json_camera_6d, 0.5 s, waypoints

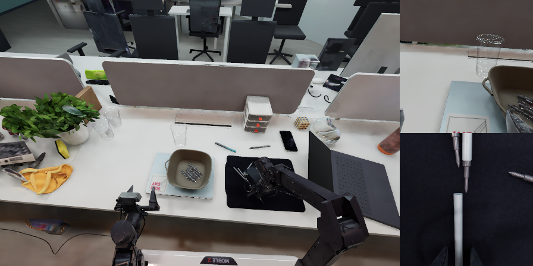R 274 287 867, -6 56 82, 88 -36 31, 19. L -229 225 722, 4 -73 69, 100 -2 -7, 86. Camera 859, 1 -66 -75
{"right": {"position": [0.274, 0.287, 0.867], "rotation": [-0.468, -0.746, 0.474, 0.882, -0.357, 0.309], "gripper": 0.019}, "left": {"position": [-0.229, 0.225, 0.722], "rotation": [-0.065, -0.687, -0.724, 0.997, -0.016, -0.074], "gripper": 0.086}}

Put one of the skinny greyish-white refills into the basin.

{"right": {"position": [0.274, 0.290, 0.867], "rotation": [-0.470, -0.741, 0.479, 0.880, -0.356, 0.313], "gripper": 0.000}, "left": {"position": [-0.229, 0.225, 0.721], "rotation": [-0.064, -0.687, -0.724, 0.997, -0.015, -0.074], "gripper": 0.086}}
